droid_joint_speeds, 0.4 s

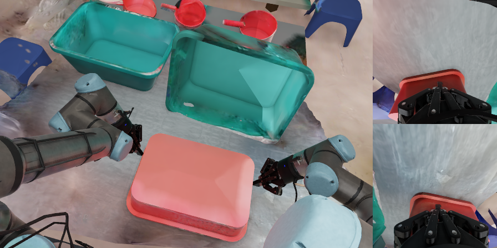R joints 66 -85 127 -112 -67 -133, 408 -231 73, -13 48 -87, -96 -26 0, 1. L joints 74 -82 130 -139 -120 88, 407 191 76, -13 -48 -87, 97 -25 0, 0. Camera -6 1 956, 55 6 -84, 24 -97 9

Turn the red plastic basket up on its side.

[0.01, 0.00, 0.00, 0.00, 0.00, 0.01, 1.00, -0.01, 0.00, 0.01, -0.01, 0.00, -0.01, 1.00]
